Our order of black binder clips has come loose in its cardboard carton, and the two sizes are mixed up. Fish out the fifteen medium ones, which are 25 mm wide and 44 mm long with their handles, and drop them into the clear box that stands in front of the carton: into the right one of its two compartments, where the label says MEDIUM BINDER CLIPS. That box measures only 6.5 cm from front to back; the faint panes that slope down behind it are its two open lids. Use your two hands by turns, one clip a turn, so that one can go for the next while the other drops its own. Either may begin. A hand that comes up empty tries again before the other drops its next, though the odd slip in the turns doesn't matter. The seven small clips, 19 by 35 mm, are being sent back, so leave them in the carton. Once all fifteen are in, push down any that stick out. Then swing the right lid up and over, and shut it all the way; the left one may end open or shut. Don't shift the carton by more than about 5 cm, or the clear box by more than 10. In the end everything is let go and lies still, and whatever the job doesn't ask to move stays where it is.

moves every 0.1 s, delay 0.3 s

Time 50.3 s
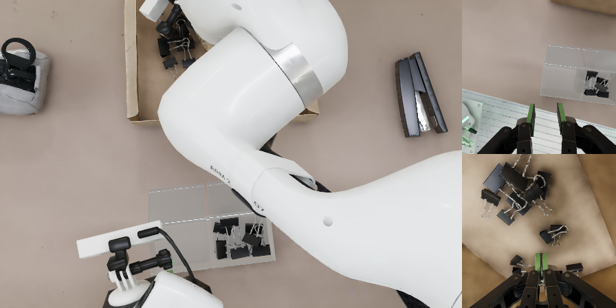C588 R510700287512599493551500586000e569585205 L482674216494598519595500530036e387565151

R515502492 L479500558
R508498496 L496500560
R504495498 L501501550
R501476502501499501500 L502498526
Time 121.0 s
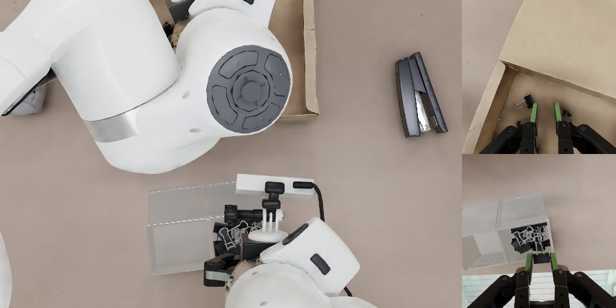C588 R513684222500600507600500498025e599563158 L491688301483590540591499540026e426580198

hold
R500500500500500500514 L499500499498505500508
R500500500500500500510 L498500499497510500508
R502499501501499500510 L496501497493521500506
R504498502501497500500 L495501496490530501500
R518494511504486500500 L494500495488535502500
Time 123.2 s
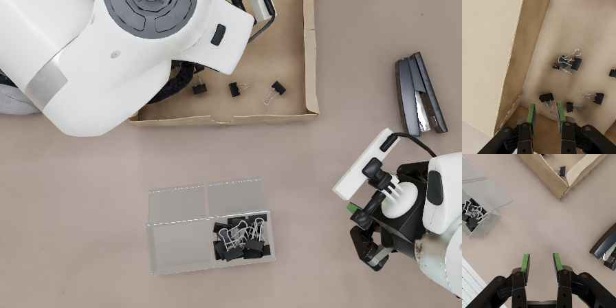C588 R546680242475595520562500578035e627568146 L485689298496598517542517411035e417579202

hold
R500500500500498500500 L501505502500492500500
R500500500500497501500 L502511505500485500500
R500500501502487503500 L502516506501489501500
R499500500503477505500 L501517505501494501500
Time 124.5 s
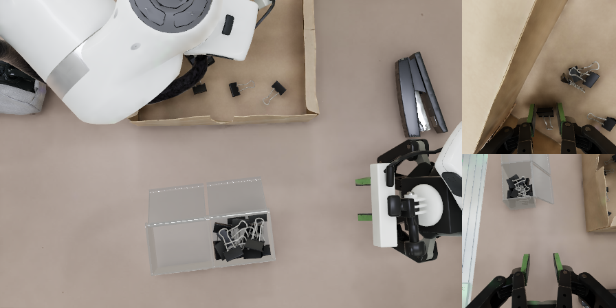C588 R545680241450586494487500599035e646576161 L485699299493599515556516419035e420583207

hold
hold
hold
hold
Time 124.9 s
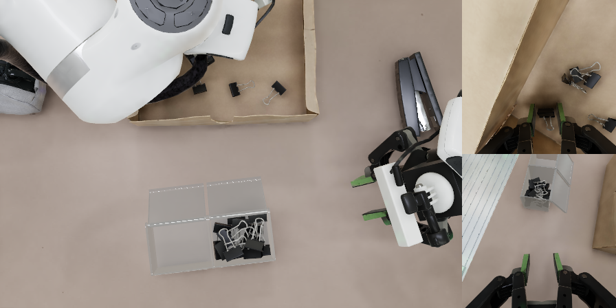C588 R545680241447583481466500594035e650579169 L485699300493599515556517419035e420584207

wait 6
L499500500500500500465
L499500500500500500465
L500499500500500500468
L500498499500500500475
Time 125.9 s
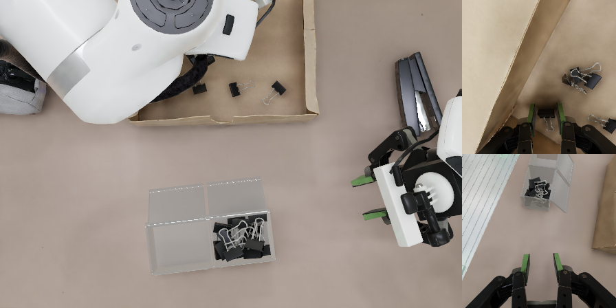C588 R545680241448583481466500594035e650579169 L485699300493598516556517419033e420584207

L503485494499497499475
L505473488499494498475
L513456472497483495490
L520449460496473492490
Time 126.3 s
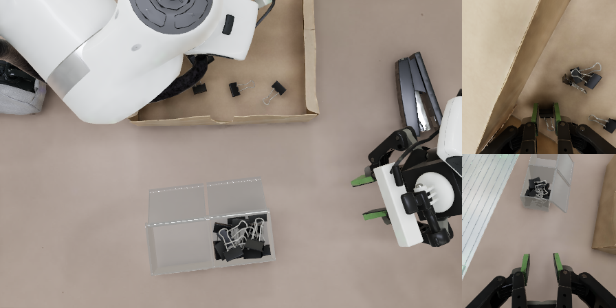C588 R545680241448583481466500594035e650579169 L485699300493598516557517419025e420583206

L523455456496470491490
L521466458497469491490
L514486471498478493490
L509494482499487495490
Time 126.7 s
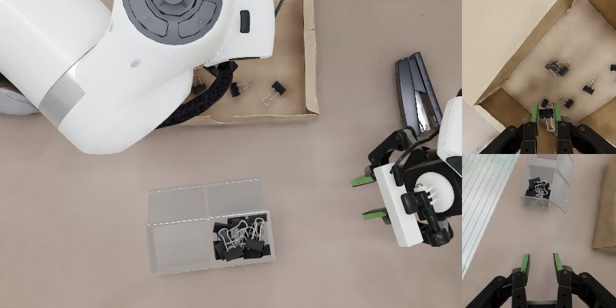C588 R545680241448583481466500594035e650579169 L492681288498599511579509439025e418576197

L503499494500494497490
L501500498
hold
hold
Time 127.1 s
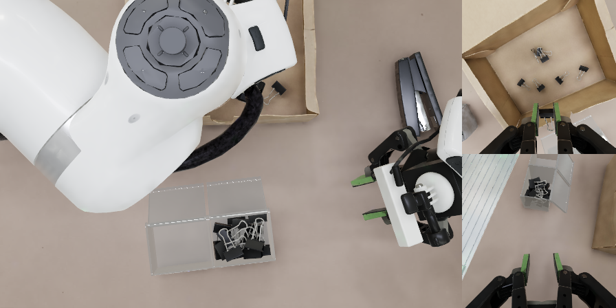C588 R545680241448583481466500594035e650579169 L497674278503599510593500463025e416572188

hold
L501500490499498500490
L502500480499496500490
L505501456499490501490
L507502440499486501490
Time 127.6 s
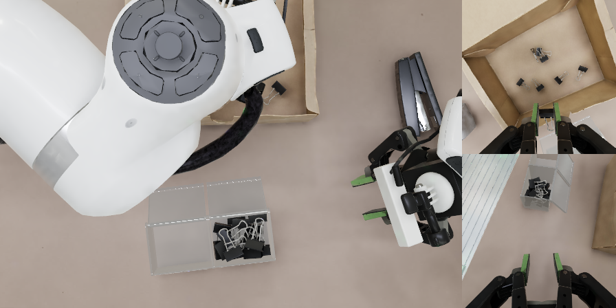C588 R545680241448583481466500594035e650579169 L497674277504599510594499465025e416571187

L508512429498485500490
L507519431498484500490
L505524443499486500490
L506520451500489500490
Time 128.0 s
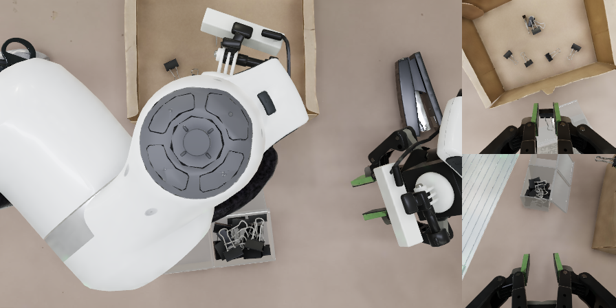C588 R545680241448583481466500594035e650579169 L499675258502600508598500480025e414568179

L503511473500493499490
L501504489500497499490
hold
hold
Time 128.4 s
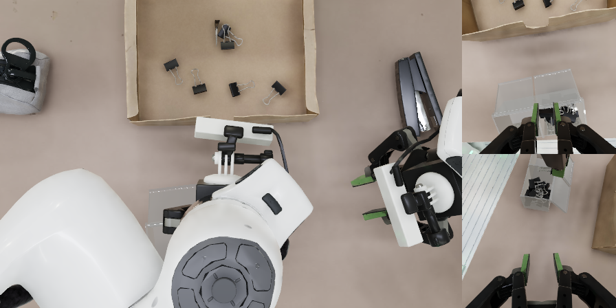C588 R545680241448583481466500594035e650579169 L502683235500600507600500498025e413566170

hold
hold
L500500500500500500514
L500500500500500500510
L500499500500500500510
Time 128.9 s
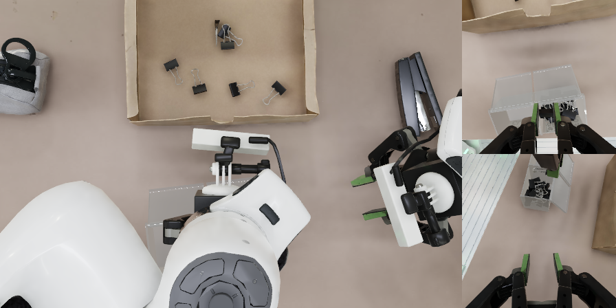C588 R545680241448583481466500594035e650579169 L502684234501600507600499499025e412566169

L500498500
L500494492500498500500
L499492485500496501500
L498492471502493501500
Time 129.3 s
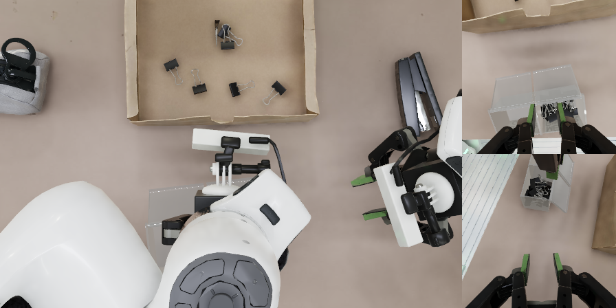C588 R545680241448583481466500594035e650579169 L502684234501600507600499499035e412566169

L498495463503491501500
L498499469502493500500
L498500482501496500500
L498502497
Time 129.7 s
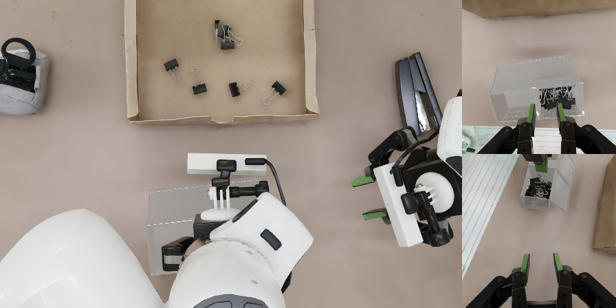C588 R545680241448583481466500594035e650579169 L502681226500600508600500507035e410565164

L499502499
hold
hold
hold
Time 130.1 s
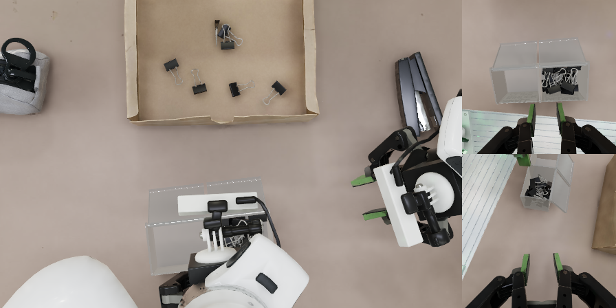C588 R545680241448583481466500594035e650579169 L501681220499600510599500512035e408565159

R495504497500500500540 L491501502500503498465
R490509494500500500540 L481502504501506497465
R478520487500501500540 L459504508500513493468
R469528484500501500535 L445505510500518490478
R463533481500501500526 L449509509499515490488
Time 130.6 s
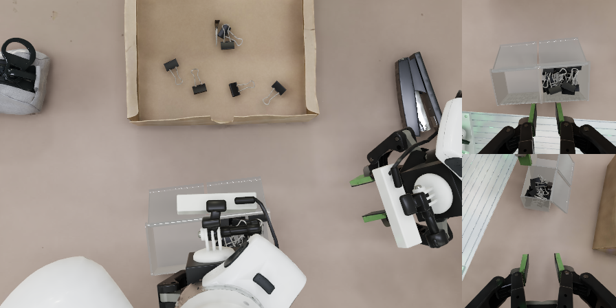C588 R544681240447583481466500594042e649578171 L499681220500599510600499509027e406565157

R463533481500501500518 L464511505500511493500
R470527485500500500509 L489511501499506497500
R476522488 L497509502
R487511495 L501506500
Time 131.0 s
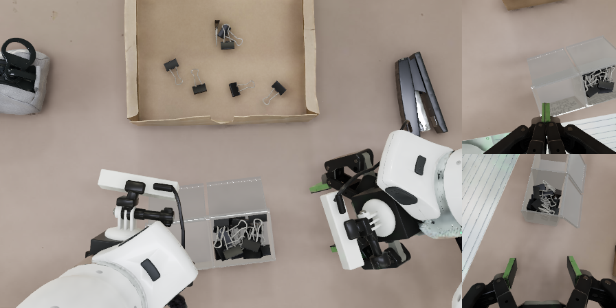C588 R532692233448583481467500594077e641576180 L480684224513599509599488489000e394565147

R494505499 L502505500
L500503499
L500503499
L500503499
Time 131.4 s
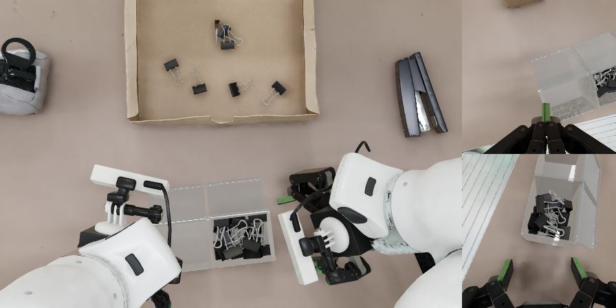C588 R524699229448583482467500594082e633575189 L478687225515598508598486486000e393565148

L500503499
L500503499
L500503499
L500503499
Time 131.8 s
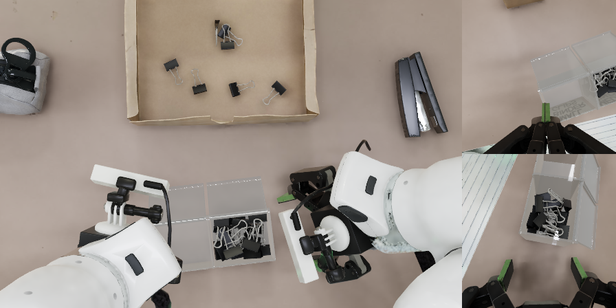C588 R524699229448583482467500594082e633575189 L478687225516598508598486486000e393565148

L500503499
L500503499
L500503499
R496502499 L500503499
R492505498 L500503499
R485505498 L500503499
R482504499 L500503499
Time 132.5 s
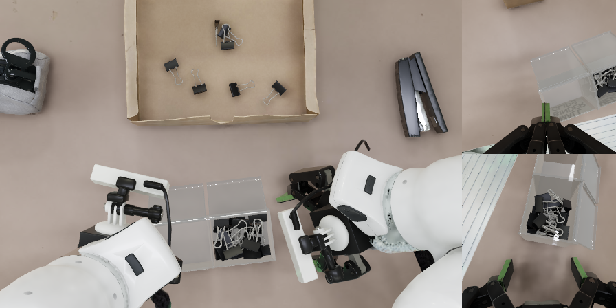C588 R524699229448583481467500594082e633575190 L478687225516598508598486486000e393565148

R487500502 L500503499
R493498504 L500503499
R498490510 L500503499
R499483513 L500503499
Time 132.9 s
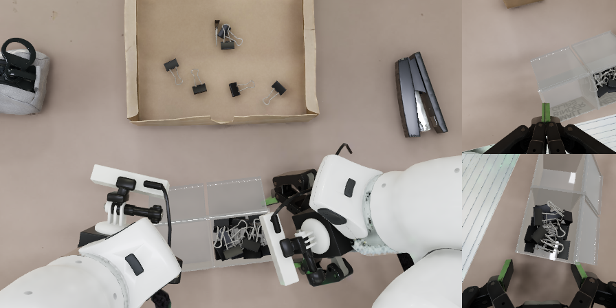C588 R518701228447583481466500594082e629575194 L478687225516598508598486486000e393565148

R500476510 L500503499
R501476503 L500503499
R502477493 L500503499
R502477489 L500503499
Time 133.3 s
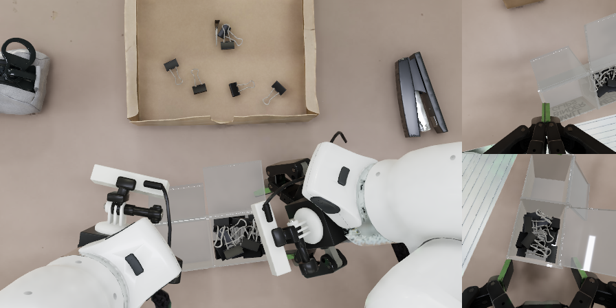C588 R516696232447583481467500594082e629575192 L478687225516598508598486486000e393565148

R503484482 L500503499
R502490477 L500503499
R500496473 L500503499
R498497474 L500503499
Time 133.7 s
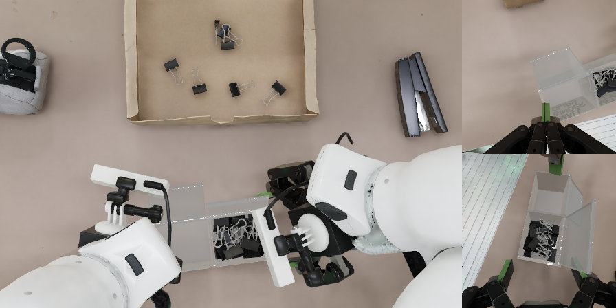C588 R516686229447583481467500594082e633574186 L478687225516598508598486486000e393565148

R490500470 L500503499
R481502465 L500503499
R484506475 L500503499
R492510489 L500503499
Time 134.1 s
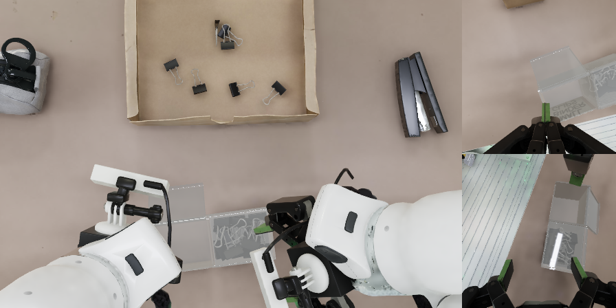C588 R515684219448583481466501594082e637574181 L478687225516598508598486486000e393565148

R500510501 L500503499
R500508500 L500503499
R500506501 L500503499
R500504501 L500503499
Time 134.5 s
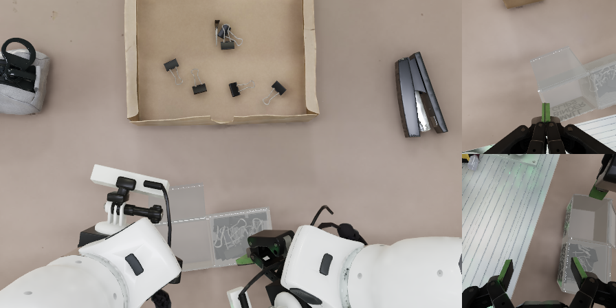C588 R510686210448583481467500594082e633572183 L478687225516598508598486486000e393565148

R500502501 L500503499
R501502501 L500503499
L500503499
L500503499
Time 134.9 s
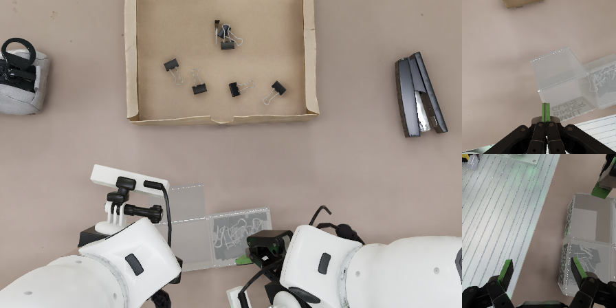C588 R510688210447583481467501594082e632572184 L478687225516598508598486486000e393565148

L500503499
L500503499
L500503499
L500503499
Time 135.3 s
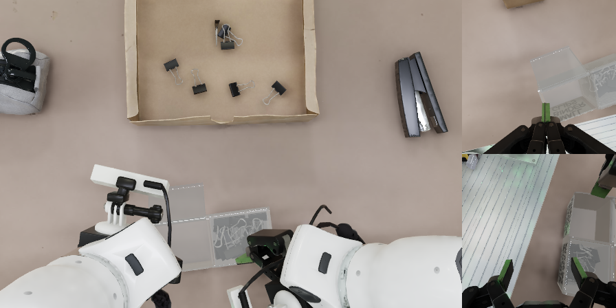C588 R510688210447583481467500594082e632572184 L478687225516598508598486486000e393565148

R501496500 L500497499500501500540
R501491501 L499490499500501500540
R514479512 L485475496501500501540
R526469523 L471464494501500502540
R548472540500500498500 L454469492502500504538
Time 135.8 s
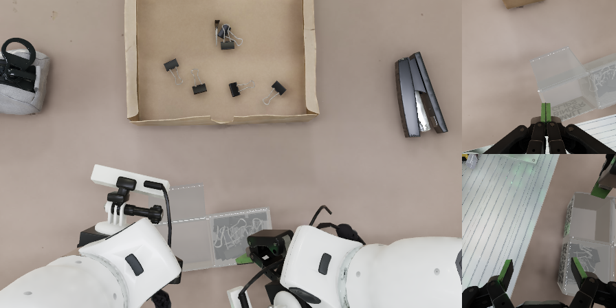C588 R510688210447583481467500594082e632572184 L478687225516598508598486486002e393565148

R558482548501499497500 L448481491502500504529
R560494552501499496500 L463495494502500503520
R556496550501499497500 L480498496501500501510
R541498536 L495501499
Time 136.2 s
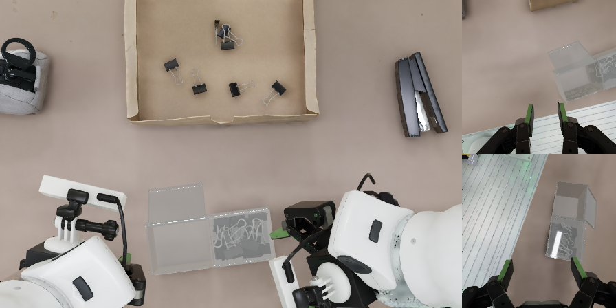C588 R523679222449584482467500594082e644575173 L465674223512599511598489486044e382570133

R527499523 L498500500
R510500508
R504500504
hold
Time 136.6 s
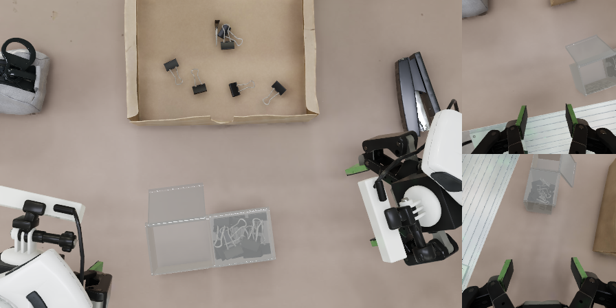C588 R543677239452586483467500594082e648577167 L457674222511599512599491486060e376574125

hold
hold
hold
hold
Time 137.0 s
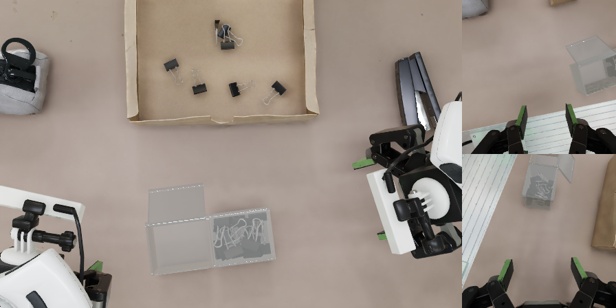C588 R545678241452586483466500594082e648577167 L457673222511599512599491486060e376574125

hold
hold
hold
hold
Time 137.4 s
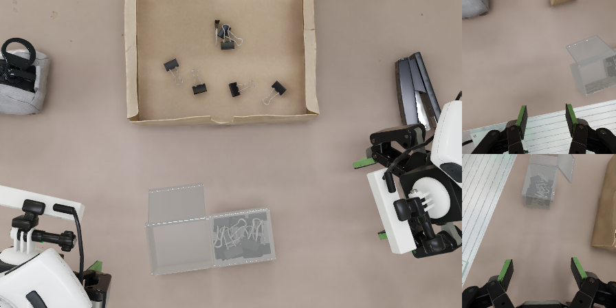C588 R545677241452586483466500594082e648577167 L457673222511599512599491486060e376574125

hold
hold
hold
hold
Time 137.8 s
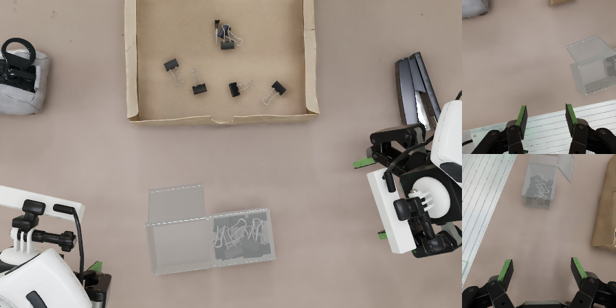C588 R545677241452586483466500594082e648577167 L457673222511599512599491486060e376574125

done
